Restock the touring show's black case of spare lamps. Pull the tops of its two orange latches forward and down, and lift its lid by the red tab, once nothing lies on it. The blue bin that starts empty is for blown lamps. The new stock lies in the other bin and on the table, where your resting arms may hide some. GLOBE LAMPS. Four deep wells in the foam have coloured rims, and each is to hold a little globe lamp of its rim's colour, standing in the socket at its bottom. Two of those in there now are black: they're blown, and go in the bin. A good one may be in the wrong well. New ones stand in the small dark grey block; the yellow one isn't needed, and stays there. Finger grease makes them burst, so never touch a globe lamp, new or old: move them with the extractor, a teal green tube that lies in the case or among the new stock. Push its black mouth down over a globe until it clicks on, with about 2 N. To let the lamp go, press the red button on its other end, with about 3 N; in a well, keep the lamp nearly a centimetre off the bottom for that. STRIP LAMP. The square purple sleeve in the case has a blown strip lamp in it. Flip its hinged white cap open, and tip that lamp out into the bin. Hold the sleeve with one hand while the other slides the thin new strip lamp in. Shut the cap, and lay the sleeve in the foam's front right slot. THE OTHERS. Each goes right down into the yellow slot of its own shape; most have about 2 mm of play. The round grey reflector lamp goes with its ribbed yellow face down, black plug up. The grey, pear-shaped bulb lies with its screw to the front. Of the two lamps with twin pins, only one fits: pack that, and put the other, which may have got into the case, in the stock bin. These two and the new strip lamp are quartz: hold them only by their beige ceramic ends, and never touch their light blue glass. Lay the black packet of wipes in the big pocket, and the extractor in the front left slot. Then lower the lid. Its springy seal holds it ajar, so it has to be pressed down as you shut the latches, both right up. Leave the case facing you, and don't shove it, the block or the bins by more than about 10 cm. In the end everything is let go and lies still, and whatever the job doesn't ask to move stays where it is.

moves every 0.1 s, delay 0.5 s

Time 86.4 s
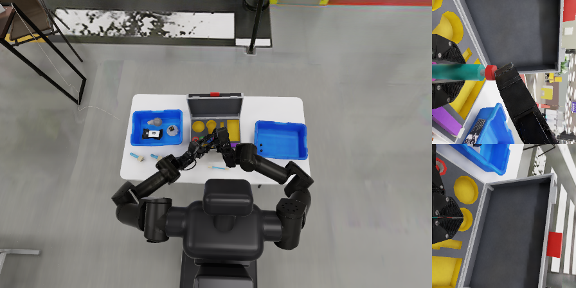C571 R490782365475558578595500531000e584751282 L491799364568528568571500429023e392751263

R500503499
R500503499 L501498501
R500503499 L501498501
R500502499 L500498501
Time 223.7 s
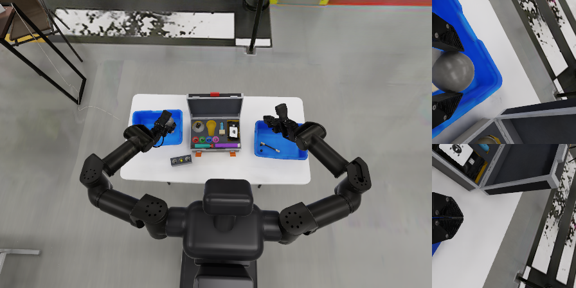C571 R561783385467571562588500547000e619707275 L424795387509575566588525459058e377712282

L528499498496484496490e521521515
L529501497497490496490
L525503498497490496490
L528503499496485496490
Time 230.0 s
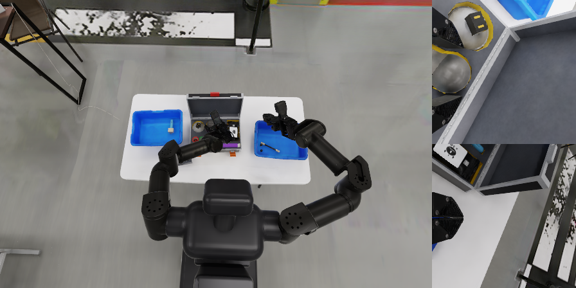C571 R559777387468571563589500545000e618706277 L483813391466575557585499552068e438741308

R478473516501503500500 L499477497501501500500e487488508
R469467523501506500500 L498452495502502500500
R461468525502505501500 L496459485505505498494
R469480523501505501500 L495477475507508496494
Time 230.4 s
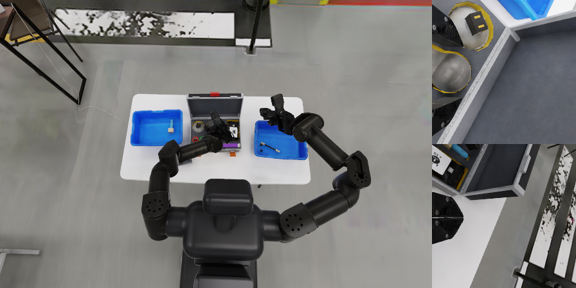C571 R553767390470571564591500542000e616703282 L483813391466575557585499552071e437741308

R472489521500505500500 L491493465506509496495
R480491515501503500500 L494497473503506497500
R479494515501503500500e480506516 L494498473503506498493
R476498519500505500500e474508520 L492495469506507497493
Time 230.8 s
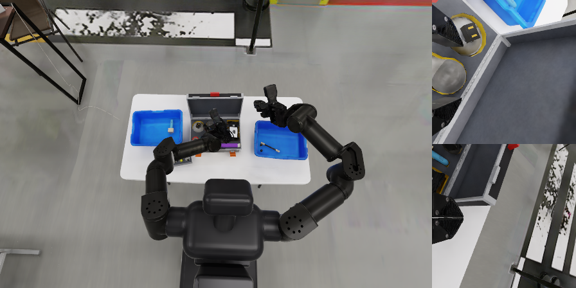C571 R543756397474571566593500537000e610701290 L482802389467573560586498550071e431738309

R465500520500504501500 L489498462506508497495
R479501515500503501500 L494500472503506498500
R480504514500504501500 L494500473502506499491
R477508518500505500500 L492497469504507499491
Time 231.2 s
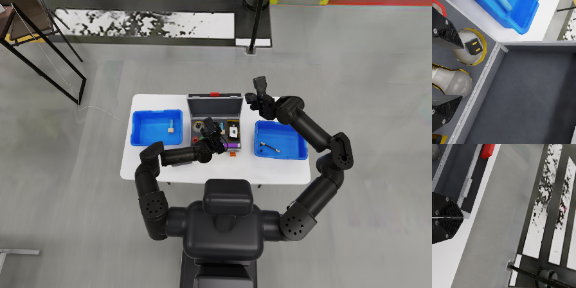C571 R533751404478570568595499531000e600700299 L480797379477569569591490541065e417738305

R467511518499504500500 L489500462504507499493
R480509513500504500500 L494501472502505499500e481505479
R482510514500504500500 L493502473501505500489e482505477
R478514517500504500500 L491500469502506500489
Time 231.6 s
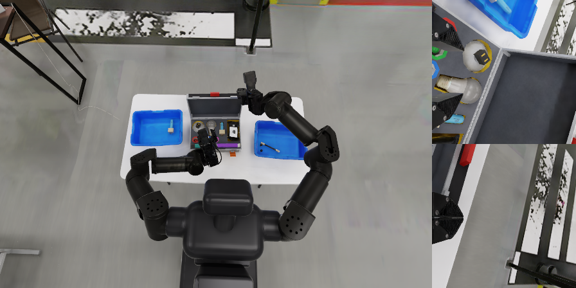C571 R523751411481569570597500526000e590703306 L476794368486563576594484531058e406738298

R470516518500504500500 L489502463502507500492
R482512513500504500500 L493503472501505500500
R494507505 L492507472500504502485e487502478
R501503502 L491507468501505503486e485503473
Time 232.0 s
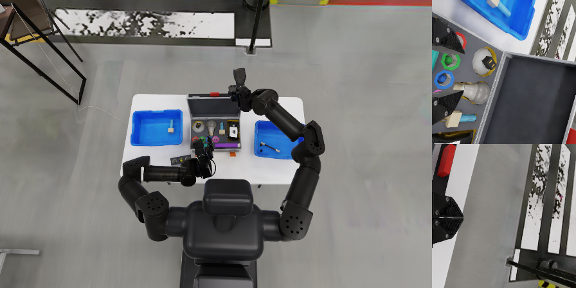C571 R513754417485569571598500520000e578704312 L473793357493558581596482521050e397739291

R500501500 L488510461500505503489
L492507474500504502500
L494518479498503504483
L494527481498504506484
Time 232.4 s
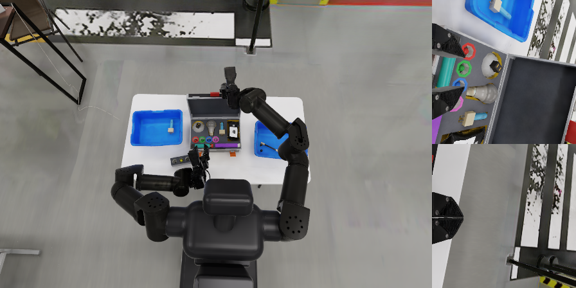C571 R504758423488569571599500516000e567705315 L470792346499554584598482512039e390738283

L493533478498504507488e498508481
L495522485498502504495e498507483
L496520494497500503487
L498519501498500503488
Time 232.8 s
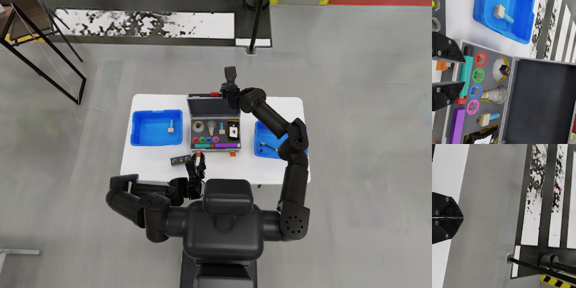C571 R504758423489569572599500515000e566706315 L467794335502552585599486506025e385739274

L500520500498500503494
L500517500497500502500
L500514499e502506493
L500511500499500501500e501505491
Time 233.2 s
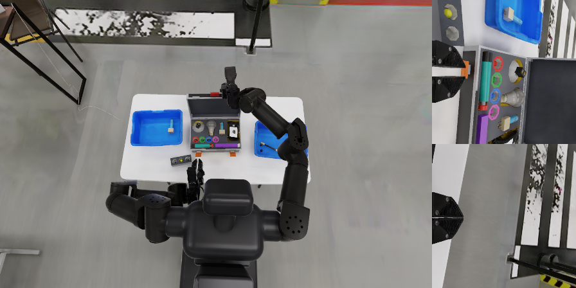C571 R504758423489569572599500515000e566706315 L465804329502554584600494501009e385741269

L499510499
L500509500498500501500
L500509500
L501509500499500501500
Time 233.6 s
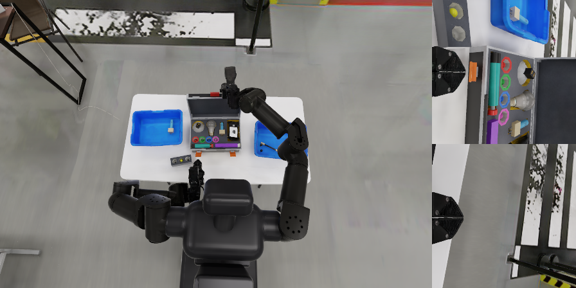C571 R504758423489569571599500515000e566706315 L465810329501556583600497501000e387743269

L500506500
L500503499e500502494
L500502499e499501494
L500502498
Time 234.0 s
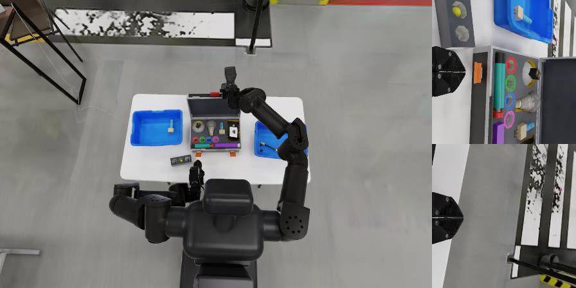C571 R504758423489569571599500515000e566706315 L465814329500557582600499501000e388745268

hold
L500501499
hold
hold
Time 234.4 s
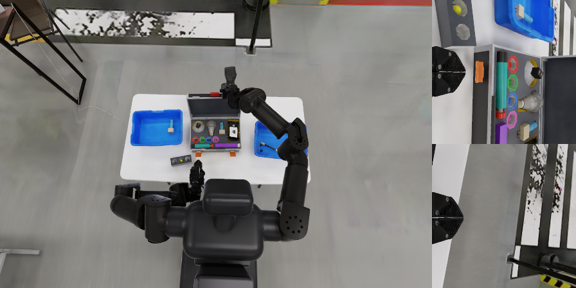C571 R504758423489569571599500515000e566706315 L465815330499557582600500501000e388746267

hold
R500512501
R500523501
R501525493
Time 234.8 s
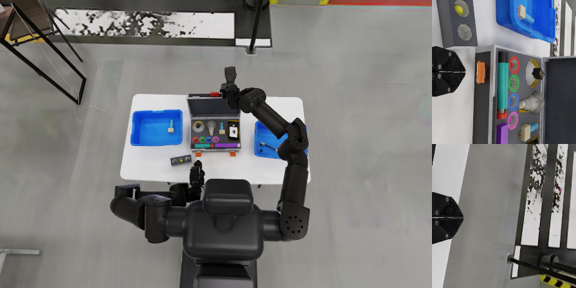C571 R504758423489569571599500515000e566706315 L465816329499557582600500501000e388746266

R502517488
R502505477499500500500
R502498468
R500498475
R499501473
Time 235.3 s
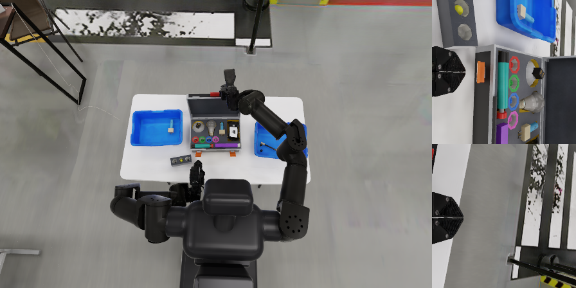C571 R504764423489569572599500515000e566708314 L465816329499557582600500501000e388746266

R500502467498499500500
R500503463
R500506464
R500508463
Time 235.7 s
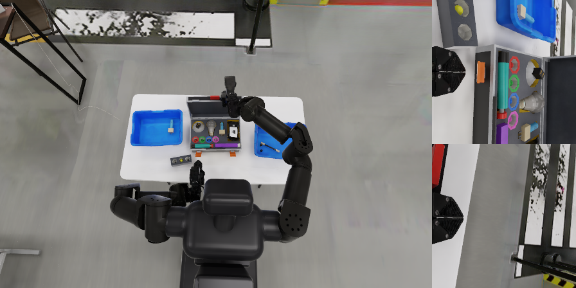C571 R504765414490569571599500515000e573712312 L465816329499557582600500501000e388746266

R499509464498500500500
R499511465
R500513466
R501514467
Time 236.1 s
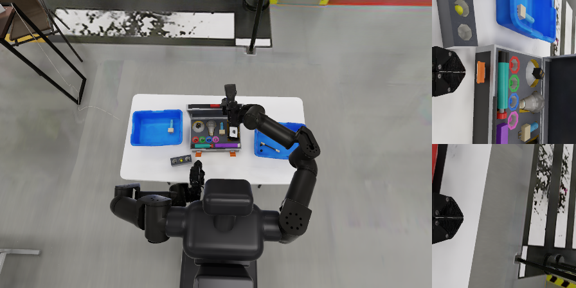C571 R505765402489570570599500515000e581714309 L465816329499557582600500501000e388746266

R500518467499499499500
R500521468e508519486
R500522469498499500500e507518486
R501524471
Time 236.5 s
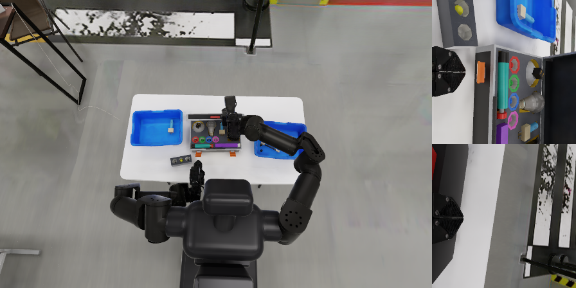C571 R504768388490571570599500515000e587719304 L465816329499557582600500501000e388746266

R502524474
R502528473498500499500
R501531476
R501531479
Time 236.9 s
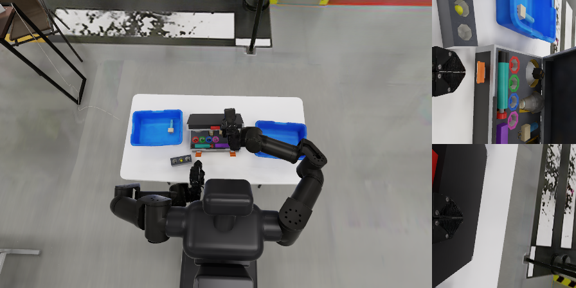C571 R504775375489572569599499516000e591725299 L465816329499557582600500501000e388746266

R502529482
R502527485498500500500
R502524489
R503520492
